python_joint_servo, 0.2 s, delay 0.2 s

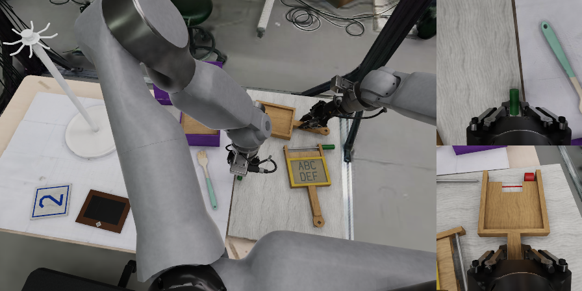R joints 29 65 -99 66 67 -10 -38, 572 -29 22, 5 51 -86, 99 -11 -1, 22. L joints 126 67 -57 -112 15 -12 30, 366 153 15, 3 0 -100, 11 99 0, 15. Camera 6 173 872, 46 7 -88, 15 -99 0
right.servo_j([0.512, 1.126, -1.720, 1.159, 1.161, -0.178, -0.670])
right.gripper.move(0.022)
left.servo_j([2.205, 1.168, -1.000, -1.956, 0.257, -0.209, 0.531])
left.gripper.move(0.015)

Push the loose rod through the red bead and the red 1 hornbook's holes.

right.gripper.move(0.000)
left.servo_j([2.193, 1.165, -0.998, -1.972, 0.284, -0.183, 0.526])
left.gripper.move(0.000)
